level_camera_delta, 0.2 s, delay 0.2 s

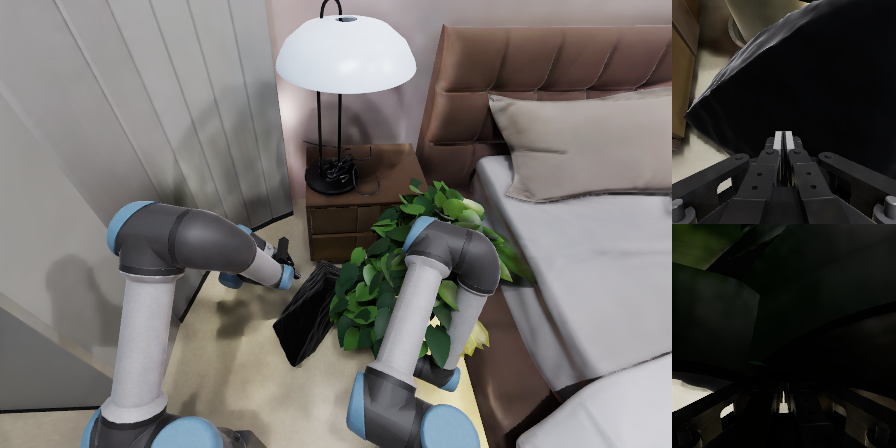R 39 1120 557, -79 50 37, 49 14 86, 1. L -146 1019 679, 59 81 1, 0 1 -100, 1. Camera 1187, 0 73 68, 100 0 0

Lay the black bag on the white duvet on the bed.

R506504507506507500499 L500500500500500500499
